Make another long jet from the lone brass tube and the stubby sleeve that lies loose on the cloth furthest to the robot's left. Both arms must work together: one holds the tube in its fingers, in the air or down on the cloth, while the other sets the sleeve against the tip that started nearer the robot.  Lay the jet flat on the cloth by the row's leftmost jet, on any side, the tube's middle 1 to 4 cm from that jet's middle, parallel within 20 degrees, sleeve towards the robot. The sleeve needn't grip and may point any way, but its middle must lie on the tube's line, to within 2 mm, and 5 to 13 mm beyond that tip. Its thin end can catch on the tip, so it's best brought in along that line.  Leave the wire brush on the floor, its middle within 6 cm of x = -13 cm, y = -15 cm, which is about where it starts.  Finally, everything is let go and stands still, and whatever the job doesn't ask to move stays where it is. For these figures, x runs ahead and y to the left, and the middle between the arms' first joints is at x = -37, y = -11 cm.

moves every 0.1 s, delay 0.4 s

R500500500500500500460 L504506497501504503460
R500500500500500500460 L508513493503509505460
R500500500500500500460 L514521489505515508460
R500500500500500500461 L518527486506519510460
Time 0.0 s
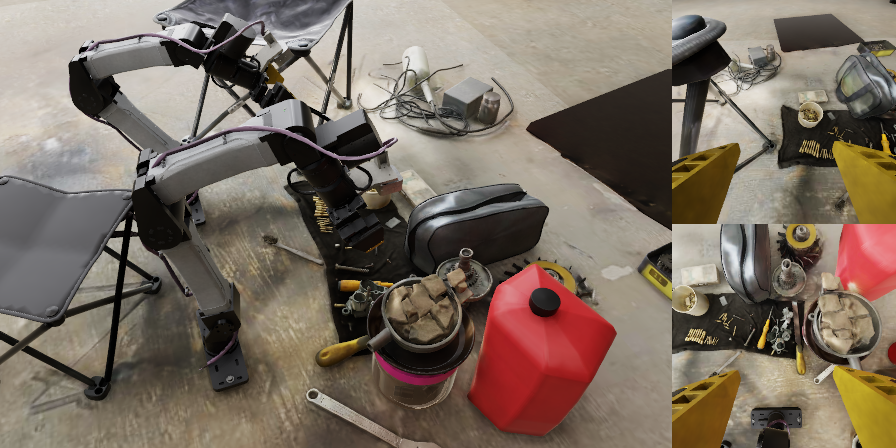C545 R511670421543589516536499407094 L474668527577557530537500407094

R500500500500500500470 L522526485507522510468
R500500500500500500489 L524526484507524510488
L524525483507525509500
L523523483507525508500
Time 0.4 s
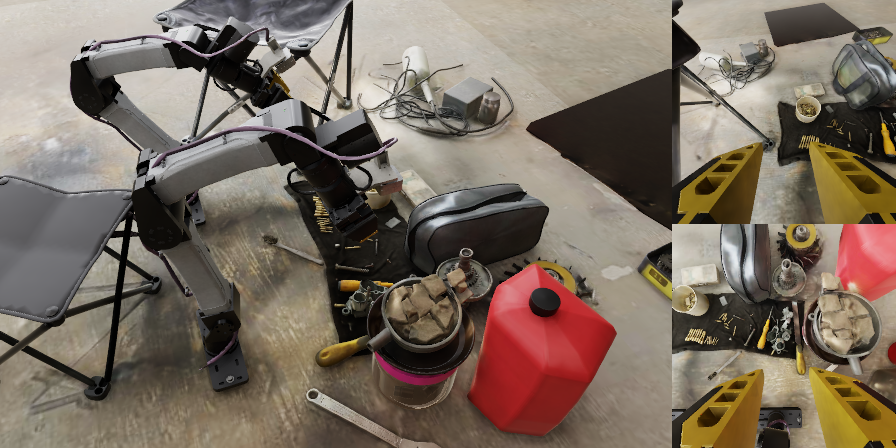C545 R511670421543589516536499407036 L475673525575561525528504404038

L523523482507525508500
L523524483507525509500
L523524483507525509500
L523522483507525508500
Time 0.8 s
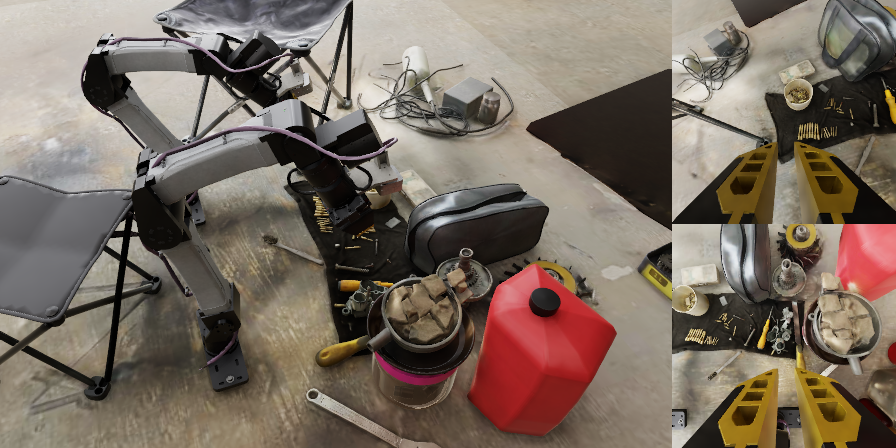C545 R511670421543589516536499407016 L483685520568572512503514401016

L525517483506526507500
L527515482506526506500
L527515482506526506500
L524518482506526507500
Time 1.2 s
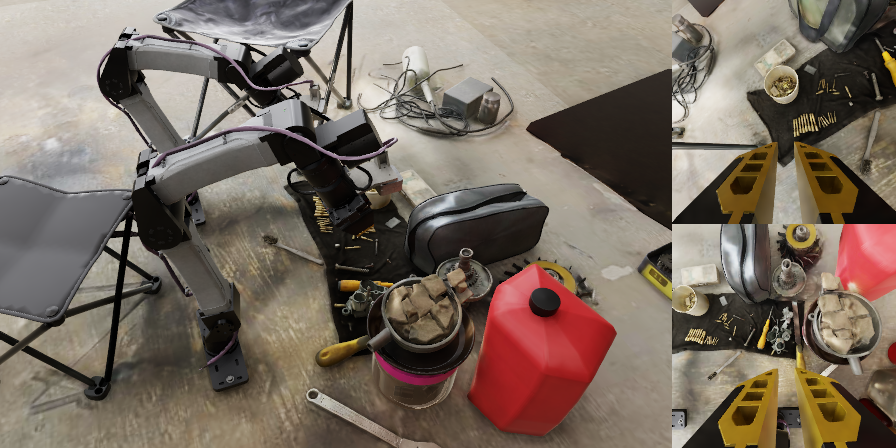C545 R511670421543589516536499407016 L488697516557582502477518404016

L522520480506526508500
L521521480506526509500
L520523480506526510500
L518524481506526511500
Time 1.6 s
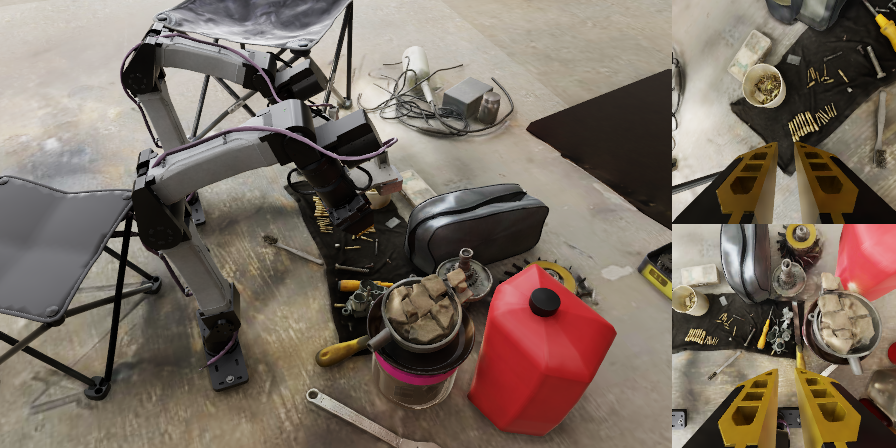C545 R511670421543589516536499407016 L495705512548588494454520413016

L516525481505526512500
L515526481505526513500
L514526482505526513500
L513527482506526514500
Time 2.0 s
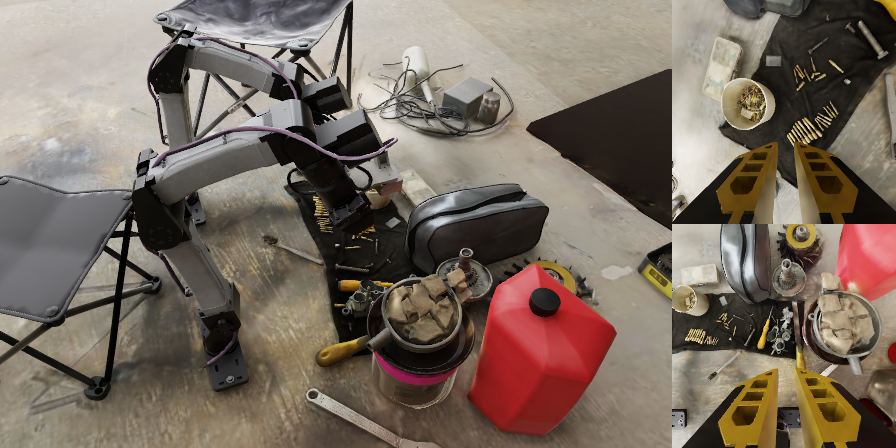C545 R511670421543589516536499407016 L501712508537592491435519426016

L505519486504519511500
L503517488503517510500
L501516490503516510500
L505516490504515510500
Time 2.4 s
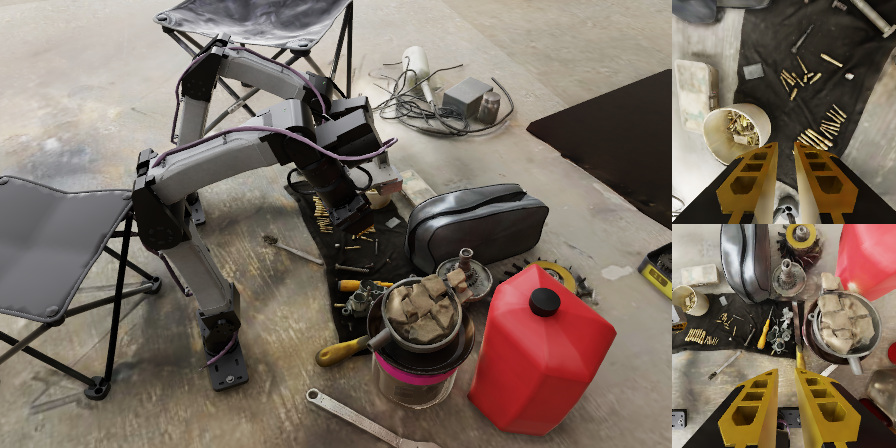C545 R511670421543589516536499407016 L509721503524597489418514445016

L501514492503512508500
L497513493503510509500
L496510495503509508500
L500510496503508507500
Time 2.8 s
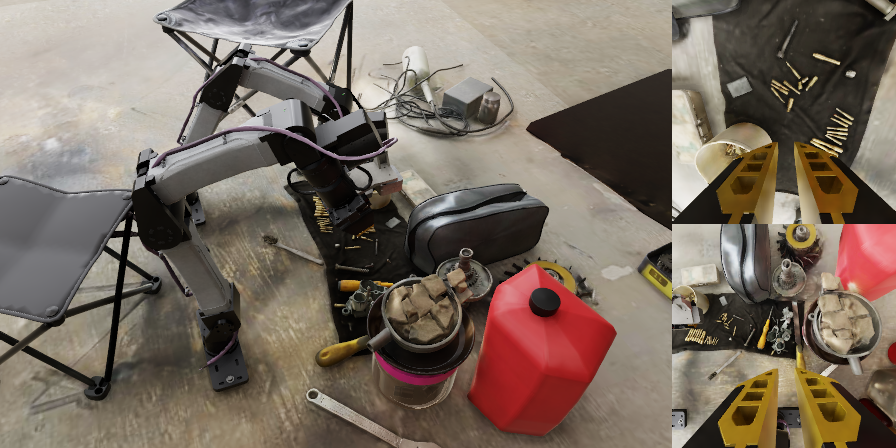C545 R511670421543589516536499407016 L513727500514598490409509460016

L498511496503508507500
L497512496503508507500
L497511496503508507500
L498511495502507507500
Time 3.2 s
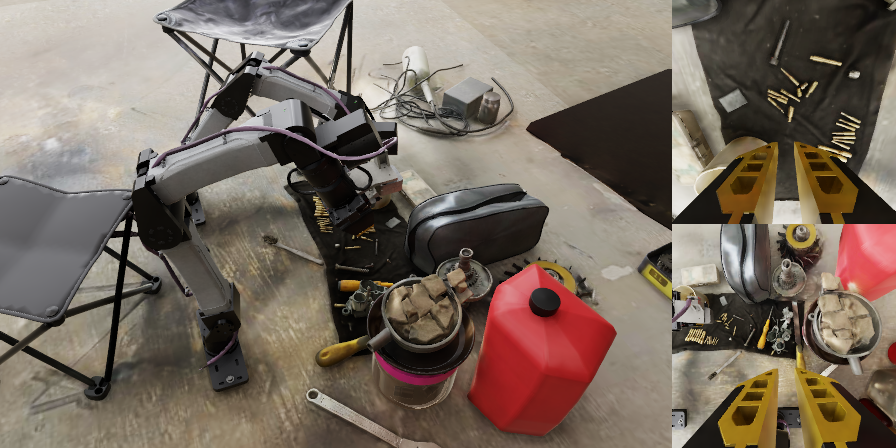C545 R511670421543589516536499407016 L515730498509599491405506469016

L497508496502506507500
L495506498502504506500
L493504499501503505500
L492504499501502504500
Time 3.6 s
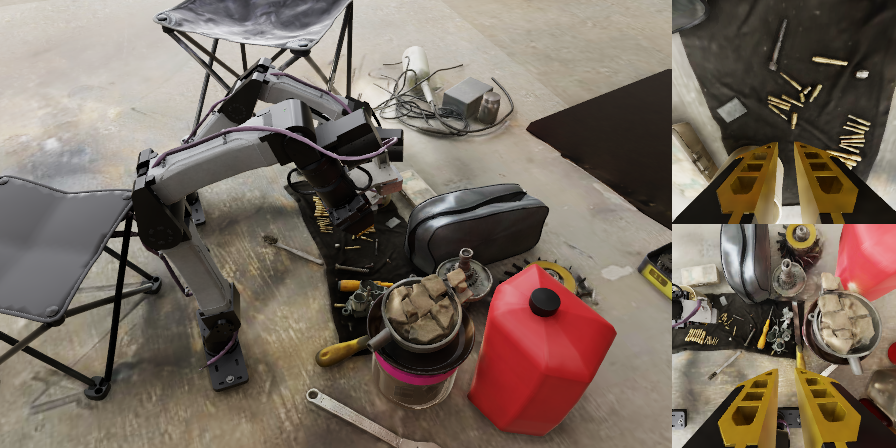C545 R511670421543589516536499407016 L517733496505600493403503476016

L493504499501501504500
L493504499501501504500
L493504499501501504500
L493504499501501504500
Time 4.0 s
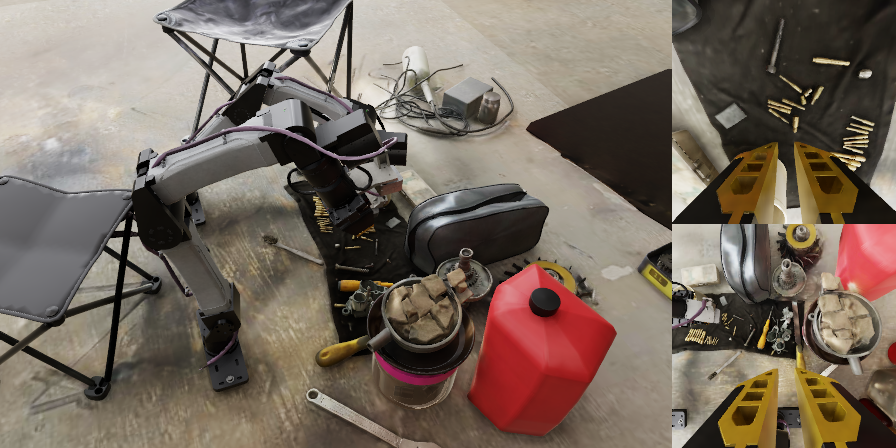C545 R511670421543589516536499407016 L517733496504600493402502478016

L494503499501501504500
L493504499501501504500
L494503498500501504500
L496503499500501503500
L496503499500501503500
L497503499
L497503499
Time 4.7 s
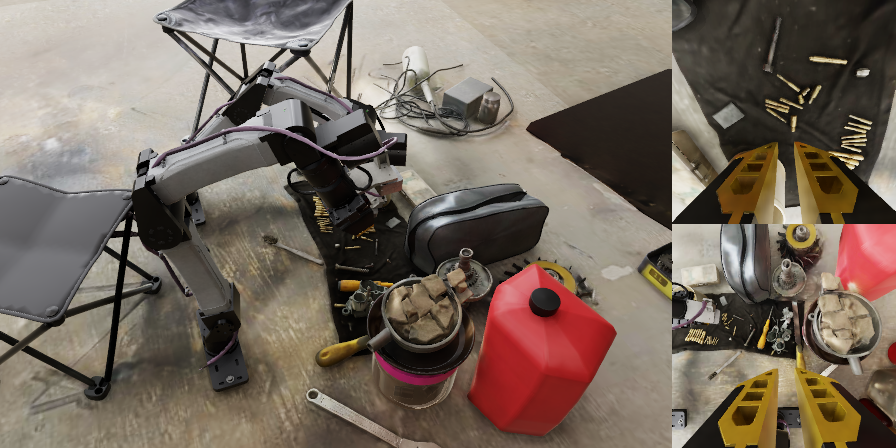C545 R511670421543589516536499407016 L516733496503600494402501478016

L497503499
L497503499
L497503499
L497503499
L497503498
L498503498
L498502498
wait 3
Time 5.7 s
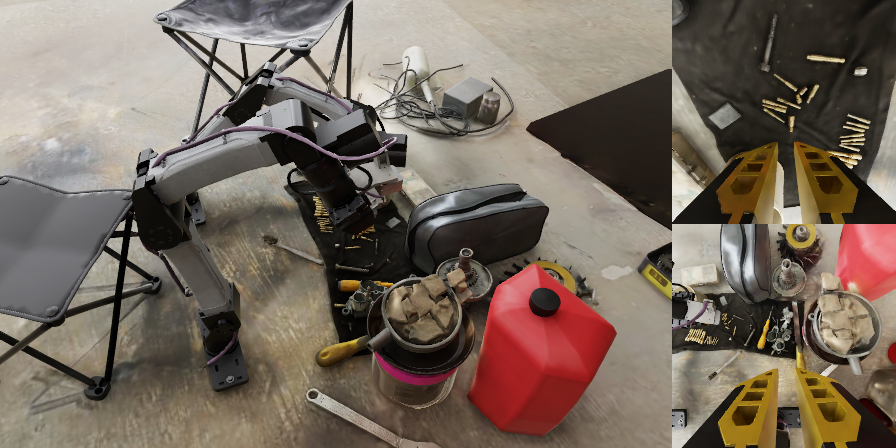C545 R511670421543589516536499407016 L516734496501600494402499479016

hold
L498504498500498501508
L498508498500495500508
L497514498500491500505
L496518499500489500500
L498515499500489500500
L501511499500491498500
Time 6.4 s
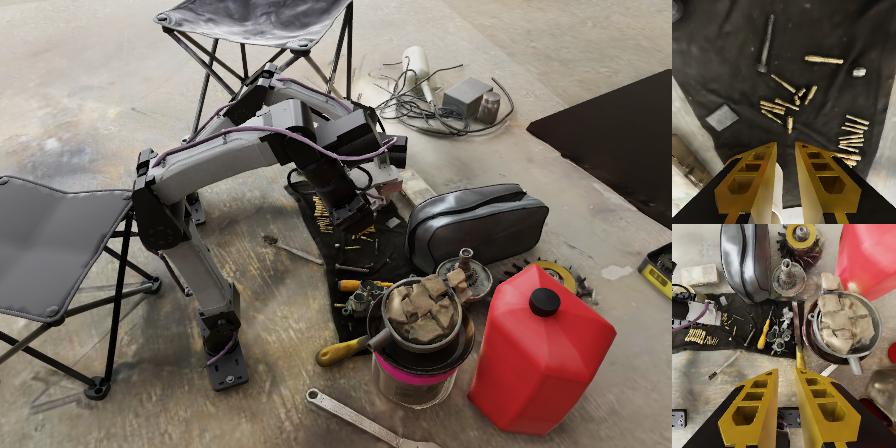C545 R511670421543589516536499407016 L516734496500600494402499479021

L503509499500494498500
L501510500500496499500
L501510501500497499500
L499513501
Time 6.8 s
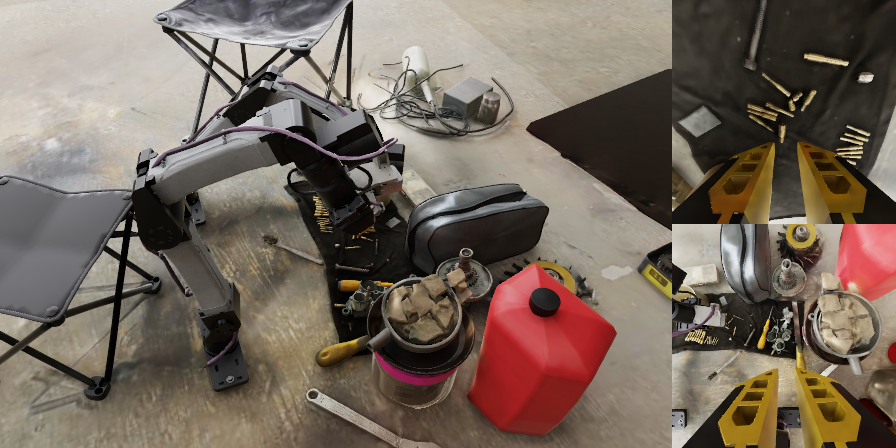C545 R511670421543589516536499407016 L514739495498600494404497472023

L498512501
L499510501
L500507501
L499506501
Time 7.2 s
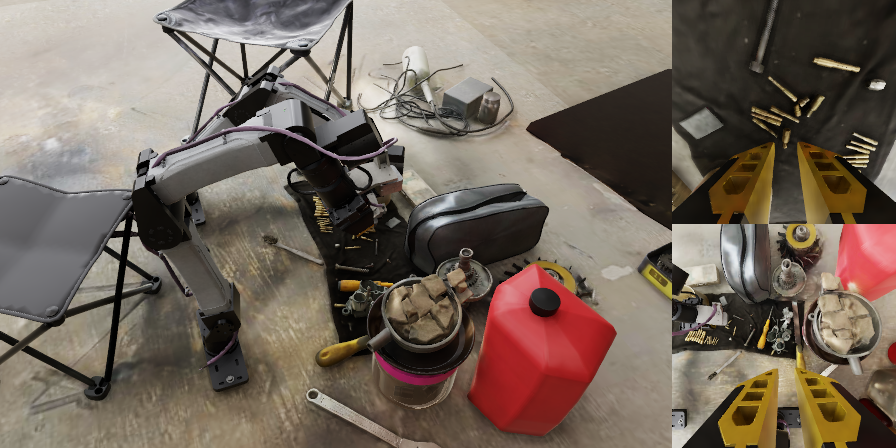C545 R511670421543589516536499407016 L514741495500600494405498470023

L498506502
L498506502
L498506502
L498505501
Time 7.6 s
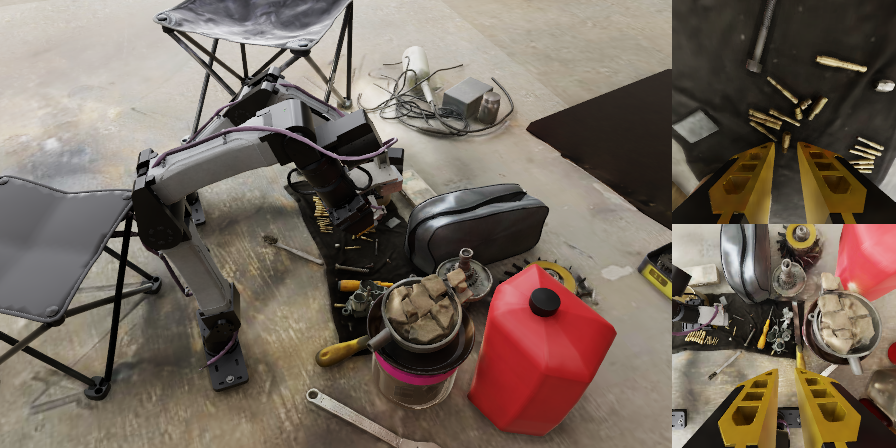C545 R511670421543589516536499407016 L514742495500600494405498469023

L498505502
L498505502
L498505501
L498505501
L498505502
L498505501
L498505501
L498505502
L498505501
L498505501
L498505502
L498505502
L498505502
L498505501
L498505501
L498505501
L498505502
L498505502
L498505501
L499504501
L499504501
L498504501
L498504501
L498504502500499500495
L498504502500499500495
L498504502500499501491
L497504502500499501491
L496504502500499501492
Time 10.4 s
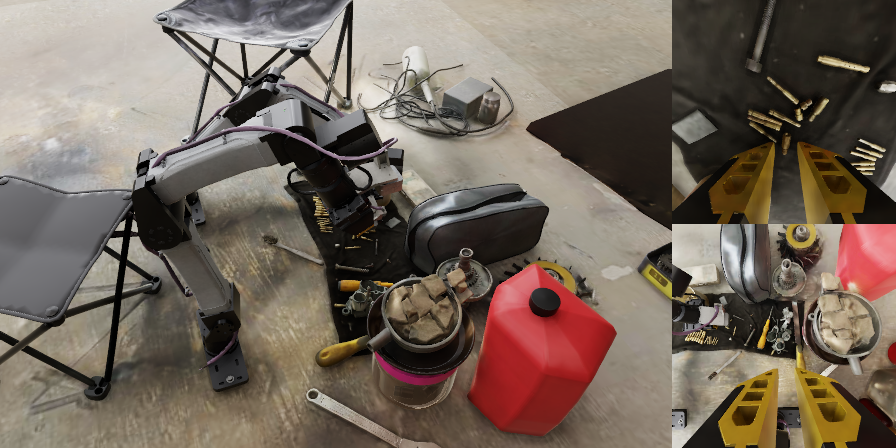C545 R511670421543589516536499407016 L514742495500600494405499469022

L497504502500499501495
L496504502500499501495
L497504502500499501495
L497504502500499501495
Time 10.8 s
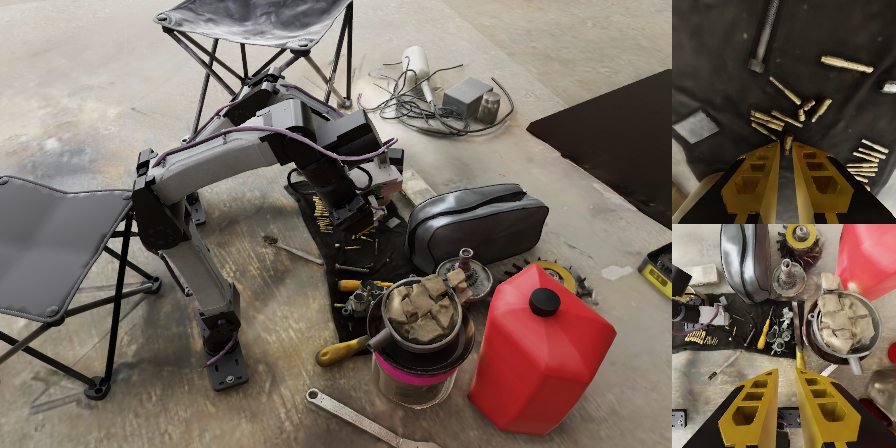C545 R511670421543589516536499407016 L515742495501600494405499469011

L496504502500499501495
L497504502500499501506
L497504502
L497504502
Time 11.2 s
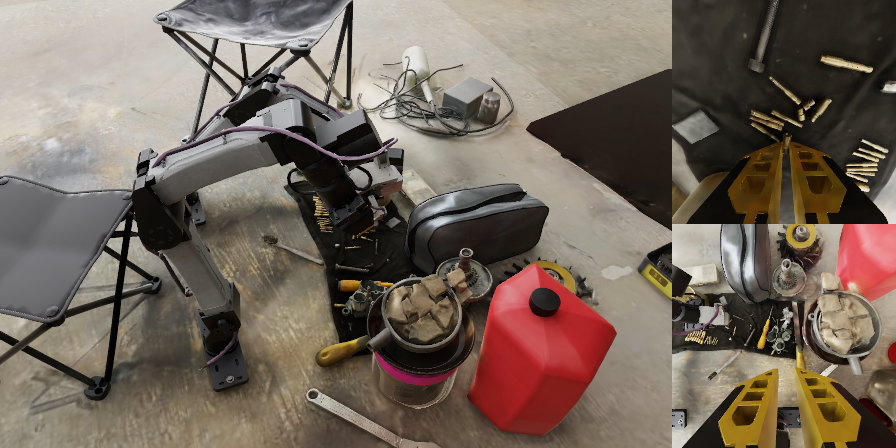C545 R511670421543589516536499407016 L515742495501600494405499469007

L496489501
L495475499
L490467504500493501500
L488460509500487499500
L483464515500480498500
L480470520500476497500
